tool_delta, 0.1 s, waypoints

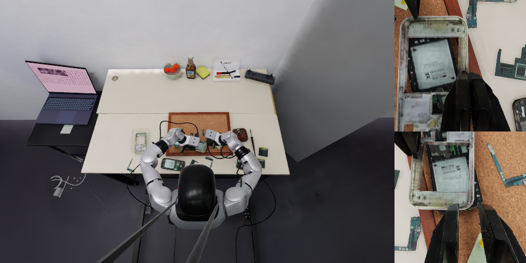R 57 940 385, -62 77 16, 26 0 97, 19. L -27 943 345, 53 83 -18, -29 -2 -96, 1. Camera 1002, -1 90 44, 100 1 0

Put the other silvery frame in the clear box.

R500501501500501501502 L501500499500502501499
